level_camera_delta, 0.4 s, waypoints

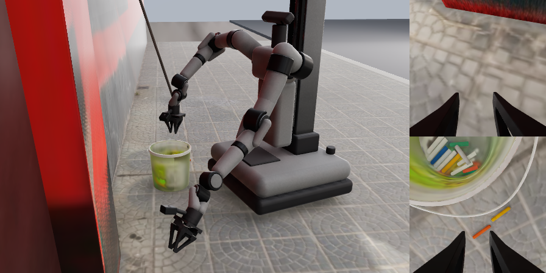R -156 650 1861, -5 100 -6, -91 -2 41, 25. L -98 768 1073, -51 71 -49, -48 24 84, 35. Base. Camera 876, 0 34 94, 100 0 0

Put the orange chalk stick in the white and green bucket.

R509564581497545502504 L500500500500500500499 B500500500
